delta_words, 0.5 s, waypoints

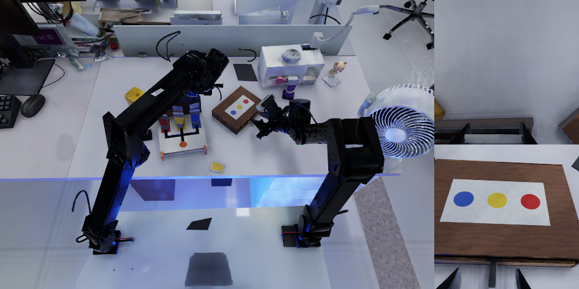R 158 779 538, -61 53 58, 69 -1 73, 40. L -76 669 587, -23 78 57, 97 21 11, 35. Camera 832, 1 88 48, 100 -1 0

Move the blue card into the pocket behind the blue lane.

R right 0 tipaway 0 open 1 L right 1 down 3 tipaway 6 tipleft 1 close 11
